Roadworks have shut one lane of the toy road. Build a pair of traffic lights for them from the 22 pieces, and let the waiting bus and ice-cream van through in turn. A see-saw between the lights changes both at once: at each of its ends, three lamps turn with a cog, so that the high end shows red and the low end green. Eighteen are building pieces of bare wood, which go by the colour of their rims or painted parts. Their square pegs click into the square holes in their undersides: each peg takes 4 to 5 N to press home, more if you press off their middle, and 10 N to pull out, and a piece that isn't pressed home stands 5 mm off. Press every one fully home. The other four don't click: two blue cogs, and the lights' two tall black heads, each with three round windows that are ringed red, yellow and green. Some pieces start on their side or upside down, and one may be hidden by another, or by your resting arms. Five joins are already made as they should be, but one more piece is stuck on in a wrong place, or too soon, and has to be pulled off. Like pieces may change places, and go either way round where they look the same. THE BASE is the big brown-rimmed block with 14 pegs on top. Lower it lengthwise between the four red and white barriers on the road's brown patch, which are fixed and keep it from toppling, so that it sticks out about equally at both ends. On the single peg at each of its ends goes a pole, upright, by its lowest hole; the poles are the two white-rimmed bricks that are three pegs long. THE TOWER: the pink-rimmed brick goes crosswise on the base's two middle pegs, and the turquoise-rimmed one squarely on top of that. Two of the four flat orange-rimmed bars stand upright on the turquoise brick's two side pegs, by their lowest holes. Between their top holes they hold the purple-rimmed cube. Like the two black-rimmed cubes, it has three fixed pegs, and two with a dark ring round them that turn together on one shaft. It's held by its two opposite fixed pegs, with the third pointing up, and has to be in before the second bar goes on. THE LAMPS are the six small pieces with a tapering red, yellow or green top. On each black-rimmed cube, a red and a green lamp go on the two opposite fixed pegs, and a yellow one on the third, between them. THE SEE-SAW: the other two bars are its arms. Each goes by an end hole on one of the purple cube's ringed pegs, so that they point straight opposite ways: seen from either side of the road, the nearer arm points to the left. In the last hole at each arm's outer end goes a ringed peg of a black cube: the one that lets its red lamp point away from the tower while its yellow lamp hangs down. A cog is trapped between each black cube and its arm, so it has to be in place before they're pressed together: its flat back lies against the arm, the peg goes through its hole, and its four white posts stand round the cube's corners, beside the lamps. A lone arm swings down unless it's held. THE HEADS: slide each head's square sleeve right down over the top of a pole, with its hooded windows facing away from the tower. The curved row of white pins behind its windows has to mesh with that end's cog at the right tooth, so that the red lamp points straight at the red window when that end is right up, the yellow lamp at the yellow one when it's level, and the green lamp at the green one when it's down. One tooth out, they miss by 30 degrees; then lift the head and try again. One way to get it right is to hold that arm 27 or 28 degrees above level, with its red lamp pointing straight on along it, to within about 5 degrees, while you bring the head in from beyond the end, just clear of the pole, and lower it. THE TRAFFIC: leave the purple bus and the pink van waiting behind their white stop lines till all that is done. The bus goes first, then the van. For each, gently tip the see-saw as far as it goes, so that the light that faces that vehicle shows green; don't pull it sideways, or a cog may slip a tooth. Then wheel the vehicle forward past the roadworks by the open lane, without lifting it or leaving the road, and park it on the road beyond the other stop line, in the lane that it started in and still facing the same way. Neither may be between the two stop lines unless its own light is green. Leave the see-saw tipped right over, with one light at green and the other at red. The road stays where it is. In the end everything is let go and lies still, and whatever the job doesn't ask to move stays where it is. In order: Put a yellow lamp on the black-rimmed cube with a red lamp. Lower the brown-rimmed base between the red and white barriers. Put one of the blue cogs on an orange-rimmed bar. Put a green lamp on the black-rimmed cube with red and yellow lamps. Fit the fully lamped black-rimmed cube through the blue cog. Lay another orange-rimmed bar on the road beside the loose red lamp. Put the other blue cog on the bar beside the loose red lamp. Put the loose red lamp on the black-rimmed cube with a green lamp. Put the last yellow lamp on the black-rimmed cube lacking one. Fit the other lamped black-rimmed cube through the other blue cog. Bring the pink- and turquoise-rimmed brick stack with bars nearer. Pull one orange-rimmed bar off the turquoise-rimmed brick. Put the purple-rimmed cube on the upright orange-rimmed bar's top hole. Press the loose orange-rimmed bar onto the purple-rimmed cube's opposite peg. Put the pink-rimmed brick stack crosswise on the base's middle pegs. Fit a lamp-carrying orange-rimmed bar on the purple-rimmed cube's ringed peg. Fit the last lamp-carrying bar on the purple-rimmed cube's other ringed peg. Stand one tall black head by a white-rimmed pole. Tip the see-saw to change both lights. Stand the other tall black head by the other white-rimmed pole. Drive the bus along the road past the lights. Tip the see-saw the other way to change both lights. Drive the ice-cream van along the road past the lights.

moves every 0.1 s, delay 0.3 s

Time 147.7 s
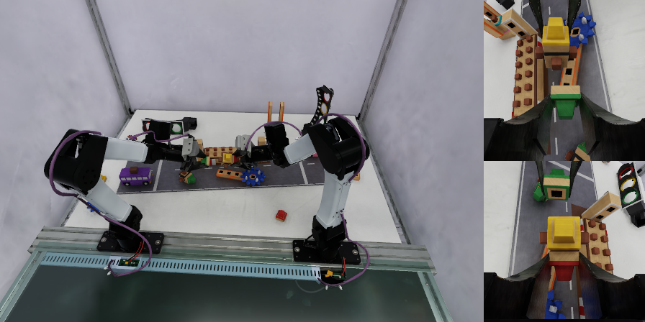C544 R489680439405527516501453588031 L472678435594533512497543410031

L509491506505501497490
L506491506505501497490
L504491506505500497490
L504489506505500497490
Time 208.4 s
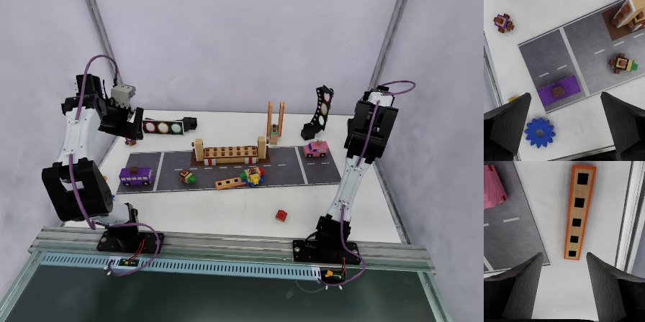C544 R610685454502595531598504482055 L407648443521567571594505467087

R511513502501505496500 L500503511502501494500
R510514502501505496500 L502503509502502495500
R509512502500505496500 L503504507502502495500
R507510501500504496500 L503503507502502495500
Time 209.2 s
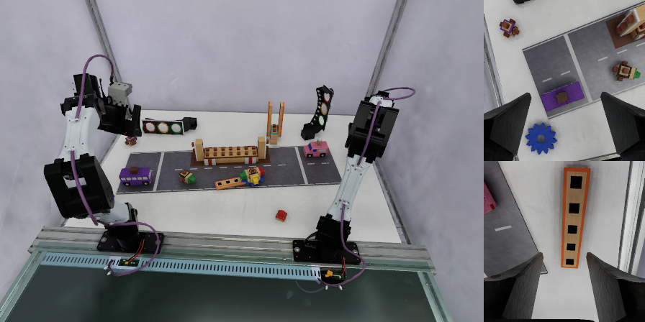C544 R612690455502595531598505479055 L406648446521564574595504470087

R507504501501504496500 L503503506501502495500
R507503501501504496500 L503503506501502495500
R506503501500504496500 L503503505501502496500
R506503501500504496500 L503503503501502497500
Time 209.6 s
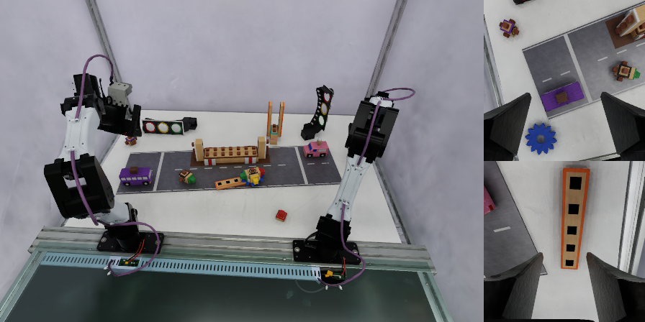C544 R612691455503595531598504479055 L406648446521564574595504470087

R507503501500504496500 L502501502
R507503501501504496500
R506503501501503496500
R506503501500503496500
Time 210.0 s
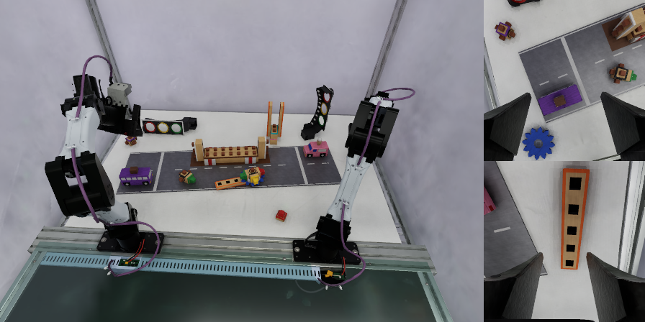C544 R612691455503595532598504478055 L406649447524563574595501468087

R507503501500504496500
R507503501500504496500
R507503501501503496500
R506502501501503496500
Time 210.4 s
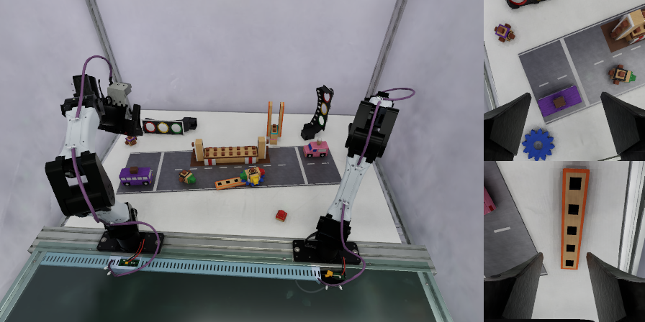C544 R612691455503595531598504478055 L406648447525562574595500468087

R506502501501503496500
R507502501500504496500
R507503501500504495500
R507502501500504495500
R506502501501503496500
R506502501501503496500
R506502501501503496500
R506502501501503496500
R507506501501503496500
R507510501501504496500
R508518502501504495500
R508525502501504495500
R508522503501504496500
R508522505501504496500
R509519506501504495500
R508518505501504495500
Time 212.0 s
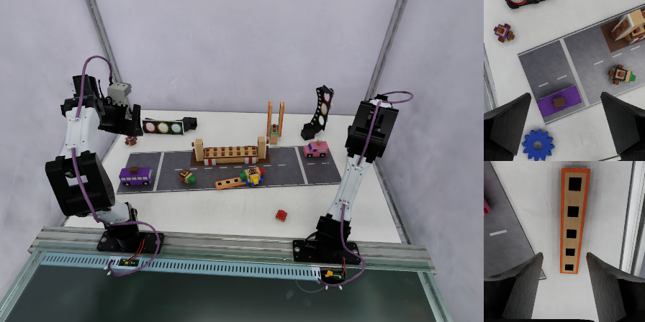C544 R612695454503595531598504478055 L406649447525562574595500468087

R507515503501504496500
R507513503501504496500
R507512503501503496500
R507513503501503496500
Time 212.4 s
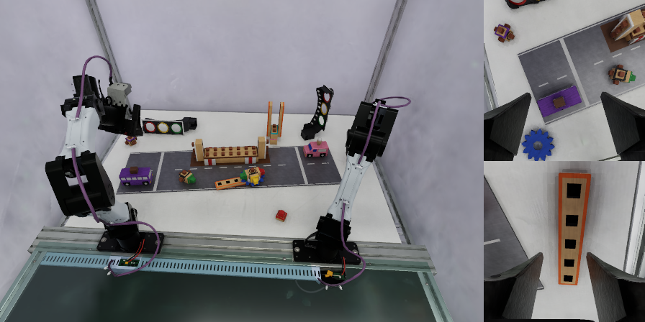C544 R613699455503595531597504478055 L406649447525562574595500468087

R506514502501503496500
R505514501500503496500
R506513501501503496500
R506510501501503496500
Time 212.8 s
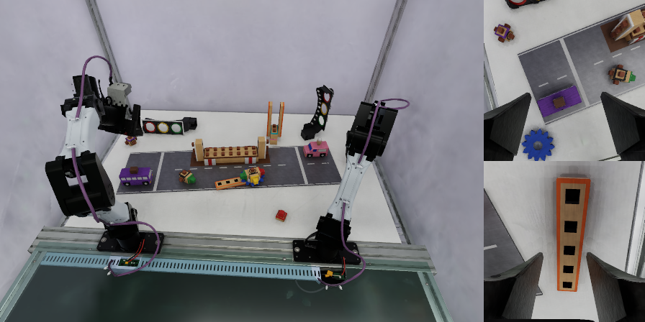C544 R613702456503595532597504478055 L406649447525562574595500468087

R505508501501503496500
R506506501500503496500
R505506500500503496500
R505506500500503496500
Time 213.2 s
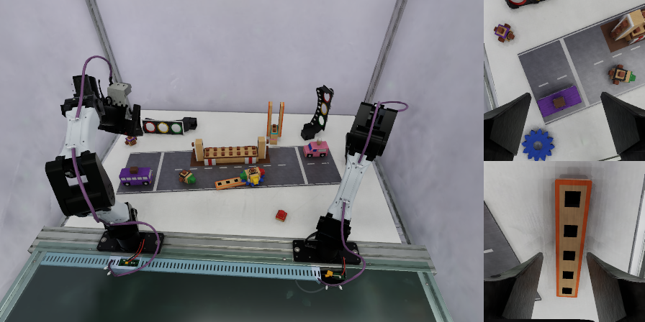C544 R613704456503595532597504478055 L406649447525562574595500468087

R505505500500503496500
R505504501501503496500
R505504501501503496500
R505504501501503496500
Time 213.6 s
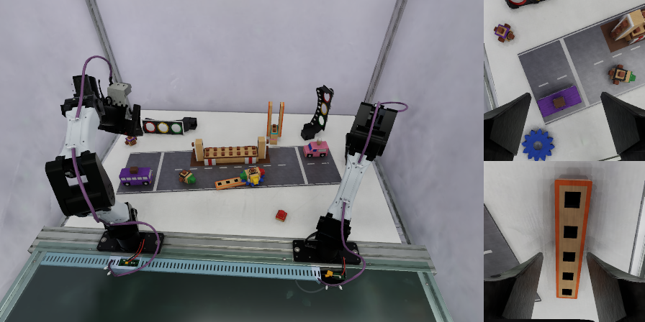C544 R613704456503595532597504478055 L406649447525562574595500468087

R505504500500503496500
R505505500500503496500
R504504500500503496500
R504503500500503497500
R503503499500503497500
R503503500500503497500
R503503500500502497500
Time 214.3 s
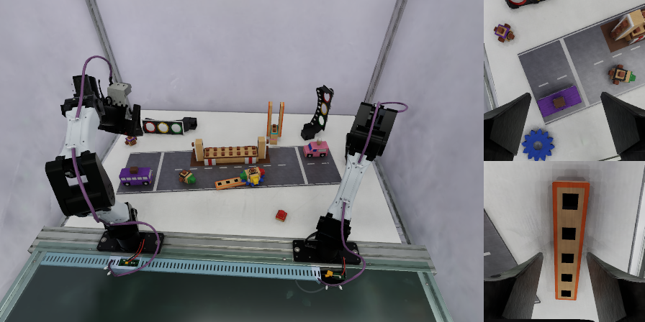C544 R614704457505595532597503477055 L406649447525562574595500468087

R503503500500502497500
R503503500500502497500
R503503500500502497500
R502503500500502497500
R502503500500502497500
R502503500500502497500
R502503500500502498500
R503502500500502498500
R502502500
R502501500
R502501500
R502501500500502498460
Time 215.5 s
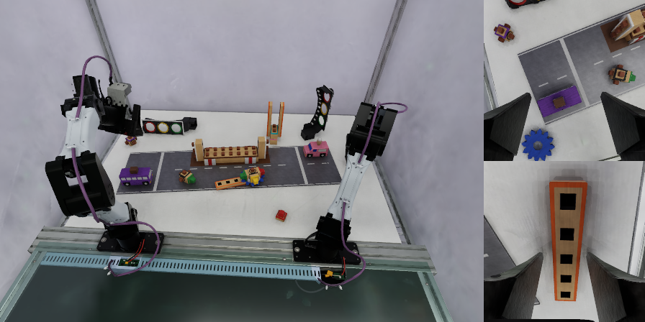C544 R614705456505595532597502476055 L406649447525562574595500468087

R502501500500502498460
R502501500500501498460
R501501500500501498470
R501501500500501498470
R501501500500501498470
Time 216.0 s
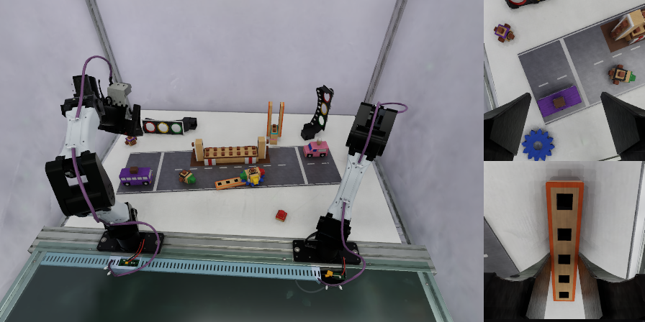C544 R614705456506595532597502476031 L406649447525562574595500468087

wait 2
R502501500
R502501500
R502501500
R502501500
R503501500
R502501500
R502496500
R502492500
R501480498
R499467497
R490453491500498499490
R481439486501495499490
R468432483503490499490
R458432481504485499490
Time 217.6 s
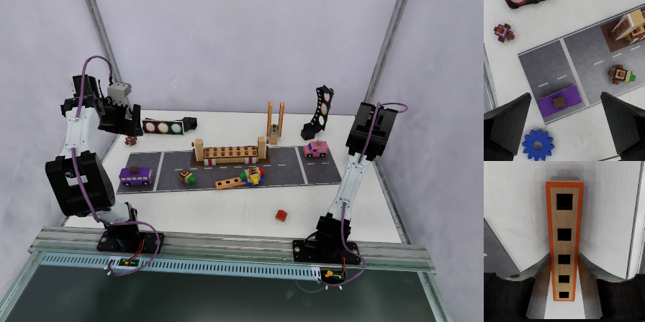C544 R614704455506595530597502475031 L406649447525562574595500468087

R452446478502482499490
R450464473499481501490
R458479474496484502490
R459484474496483502490
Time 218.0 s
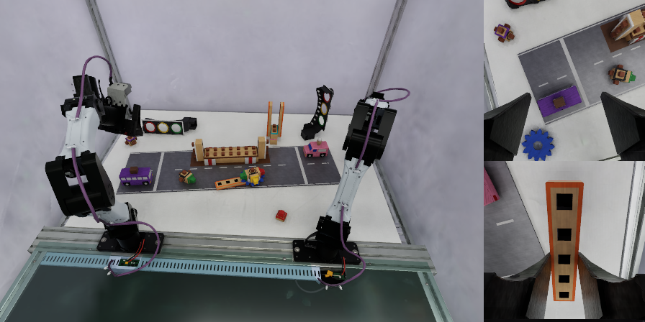C544 R609690452507594532598500479031 L406649447525562574595500468087

R458483474498482502490
R458483474499482502490
R457481473500480502490
R457483473501479503490
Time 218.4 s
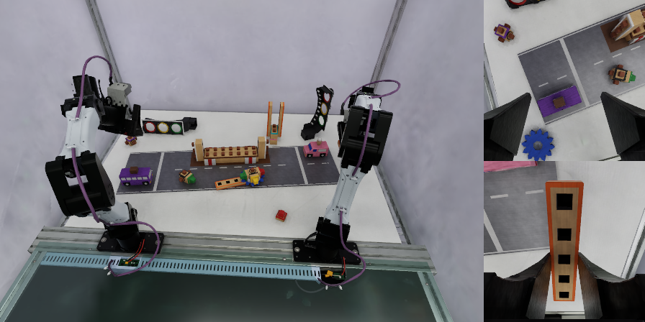C544 R597682446504595532600499492031 L406649447525562574595500468087

R458488472500479503490
R456491470499477503490
R456493469500476503490
R460494471500478503490
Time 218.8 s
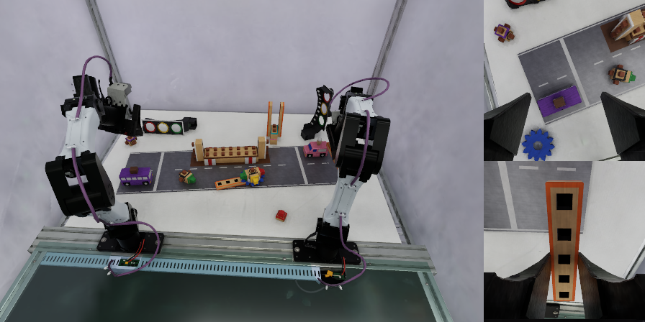C544 R585678438499595531599498510031 L406649447525562574595500468087

R461497469500477503490
R461498468500476503490
R467500472499479503490
R466502470499477504490
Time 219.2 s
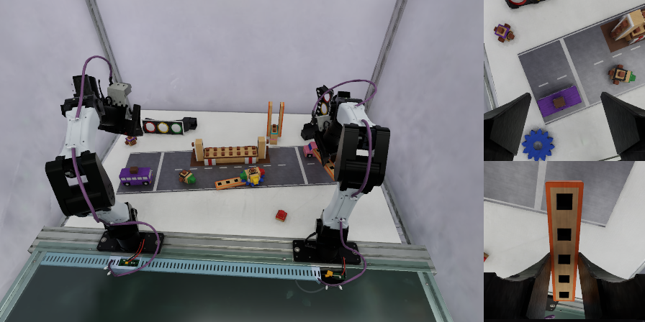C544 R574677430493595530596498529031 L406649447525562574595500468087

R466505470499475504490
R471505474499479504490
R470507473499477504490
R470509473500475504490
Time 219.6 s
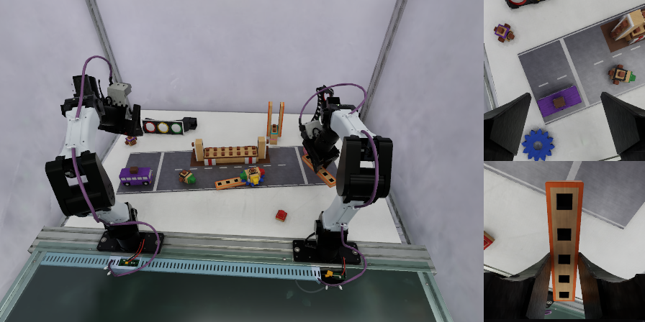C544 R566678424488595528590498544031 L406649447525562574595500468087

R466518472500472503490
R465521476501471504490
R473514487502478504490
R479514497502483505490
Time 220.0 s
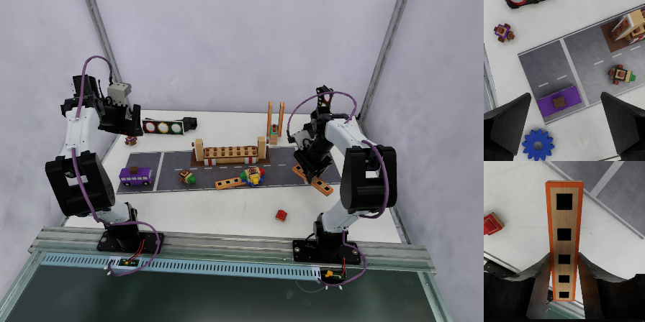C544 R558683414482596522578500563031 L406649447525562574595500468087

R482513503503487505490
R482516504503487505490
R484512502501489504490
R487510503501492504490
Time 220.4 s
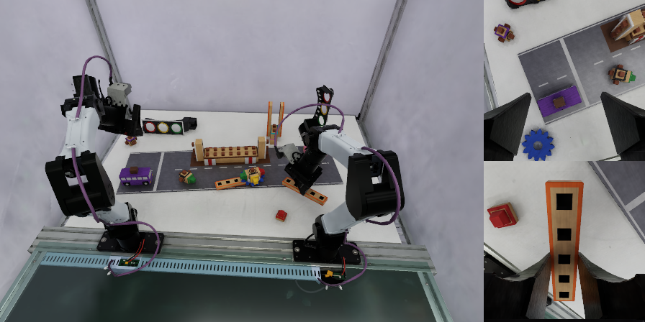C544 R552689409478596518564501577031 L406649447525562574595500468087

R489508504501494504490
R490509502501495504490
R490509500500495504490
R490508500500495504490
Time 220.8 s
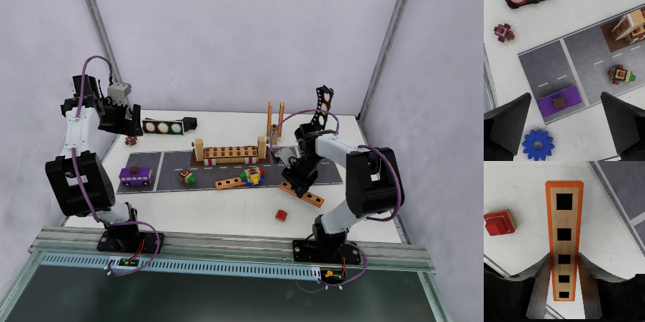C544 R550694410477596517560500580031 L406649447525562574595500468087

R491507500500495504490
R491508500500495504490
R491505500500495504490
R491502500500495504490
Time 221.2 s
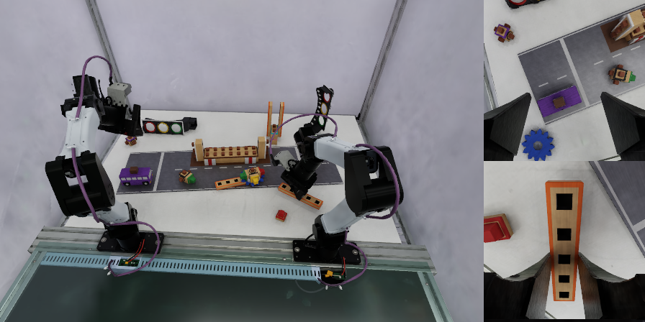C544 R550697410477596518559500581031 L406649447525562574595500468087

R491500500500495504490
R491499499500495504490
R491499498499495504490
R491499497499495504490
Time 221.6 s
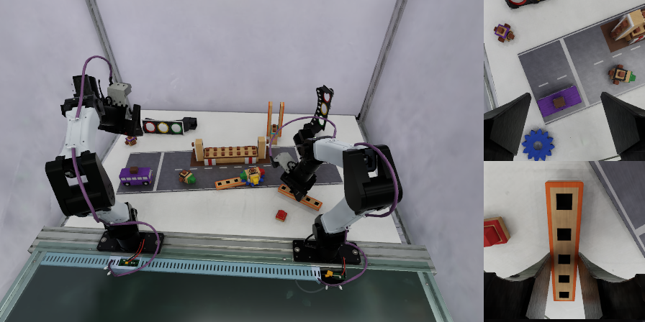C544 R550699411476595518559499581031 L406649447525562574595500468087

R492499497499495504490
R492499497499495504490
R492499497499496504490
R492499497499496504490
R492499497499496504490
R492499497499496504490
R492499497499496504490
R492499497499496504490
R493499498499496503490
R494499498499497502490
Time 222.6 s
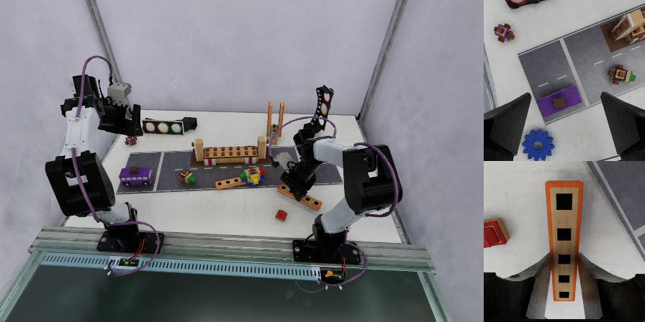C544 R549699411476595518559499581031 L406649447525562574595500468087

R496499498
R498499499
hold
hold
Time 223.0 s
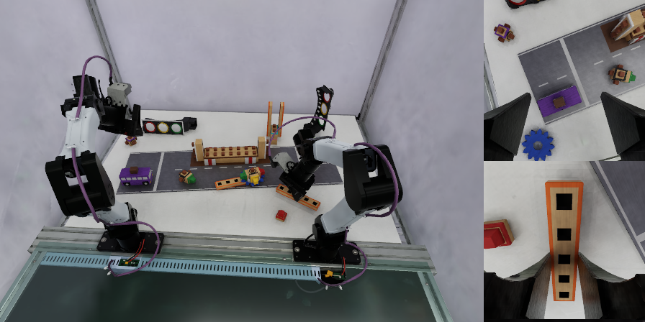C544 R548699410473595517557501582031 L406649447525562574595500468087

hold
R499502499
R500505499
R500508499
R500511500
R500511501
R499510502
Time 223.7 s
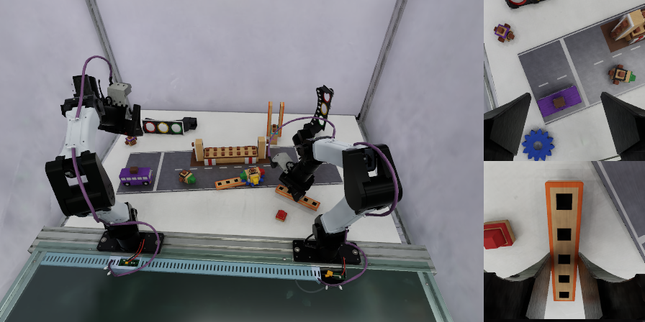C544 R548699410473595517556502583031 L406649447525562574595500468087

R499507503
R499507503
R499508503
R499507502
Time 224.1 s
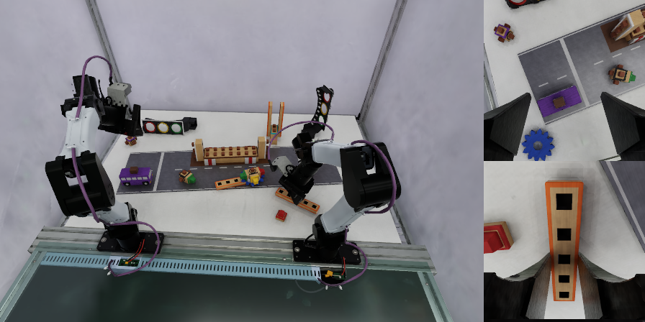C544 R548703409473595515556502583031 L406649447525562574595500468087

R499505502
R499502502
hold
hold
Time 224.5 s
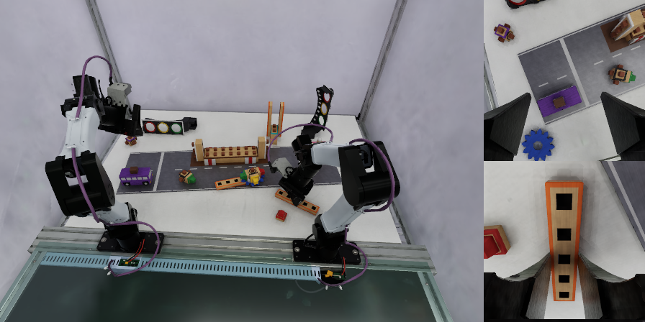C544 R548705410473595516556502583031 L406649447525562574595500468087

hold
hold
R500501500501500500518 L495505497498498501500
R500500500501500500518 L490511494496496502500
R500497500500500500517 L481521488492493502500
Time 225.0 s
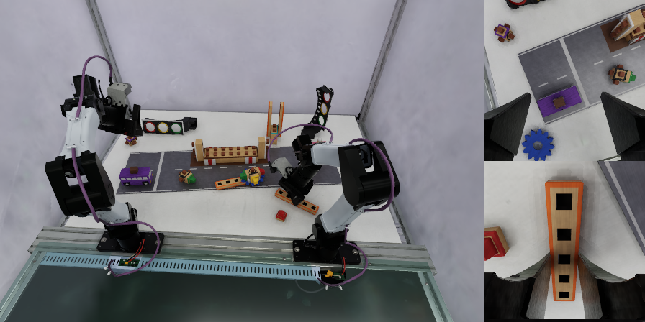C544 R547705410473595516556502583031 L406649447525562574595500468087

R500492500 L475530482488490503500
R500489501 L475531481488490503500
R500481501 L475533477486491504500
R500473503 L475534474485491504500
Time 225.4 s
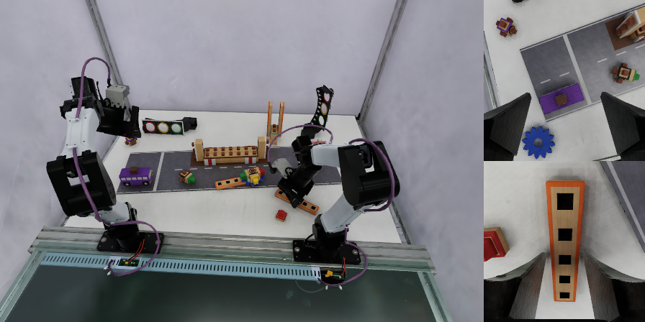C544 R547705410473595516556502583048 L403651446522565573596500472087

R500467505502501501500 L474534472485491504500
R501464509503503502500 L476536468484490503472
R504465510503506503500 L478535466483491503472
R505466511502508504500 L480533465483491502480
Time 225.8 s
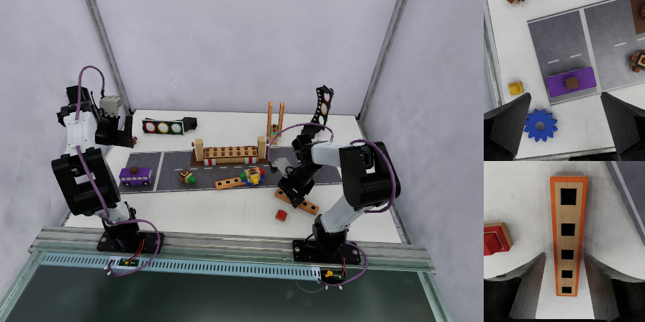C544 R548703409473595515556502583048 L395660441512573567598500482087

R509466515504512505500 L481532463483492502500
R511466519506515506500 L483533460482492501500
R512467520507516507500 L486532459482492501500
R515463524509519508500 L488532458482493500500
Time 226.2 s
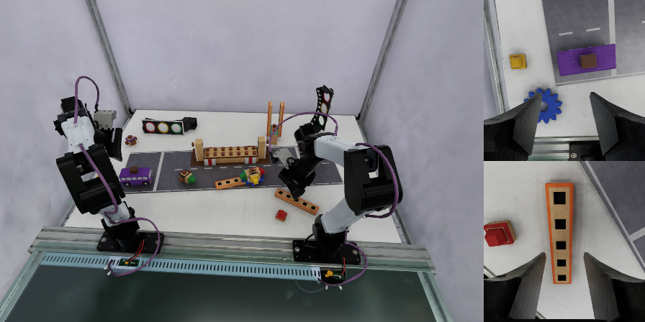C544 R548695412471594519558501582048 L388669433504582558600500493060

R517460527510520509500 L490532457482493500500
R515464523509518508500 L493526464485495499500
R516461523510518508500 L497524473488497499500
R518459523511518508500 L499522481491498500500
